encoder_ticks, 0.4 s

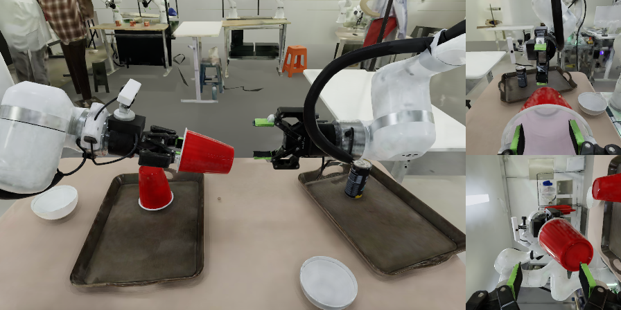R joints 35 -7 -25 -140 94 99 -44, 443 -85 272, 0 100 0, -1 0 -100, 77. L joints -43 -15 21 -142 -89 122 123, 427 57 249, 7 -96 -27, -99 -9 7, 58. Camera -90 -35 576, 84 0 -54, 0 -100 1
2446,1973,1759,456,3116,3175,1552,77,1562,1883,2293,430,1036,3439,3446,58

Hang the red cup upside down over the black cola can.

2445,1973,1760,457,3116,3175,1552,76,1557,1992,2351,479,922,3223,3591,58
